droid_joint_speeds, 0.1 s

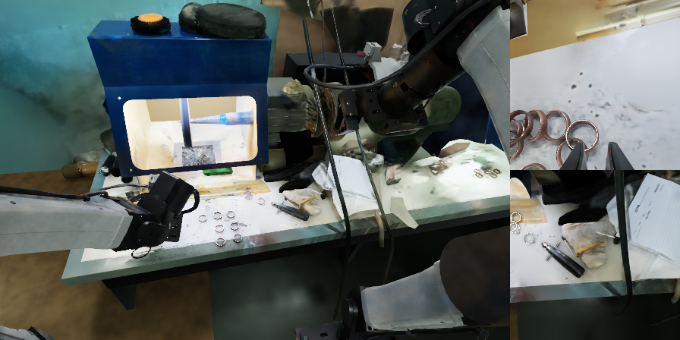R joints -12 77 99 -84 -7 -11, 277 -288 323, 48 2 -88, 1 -100 -1, 98. L joints -37 86 35 -10 -30 -21, 299 134 50, 64 15 -75, -5 -97 -24, 13. Camera -84 -3 569, 72 -17 -68, -16 -98 8

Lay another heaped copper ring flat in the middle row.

[0.00, 0.00, 0.00, 0.00, 0.00, 0.00, 0.00, 0.02, 0.00, 0.01, 0.00, 0.03, 0.01, 0.87]
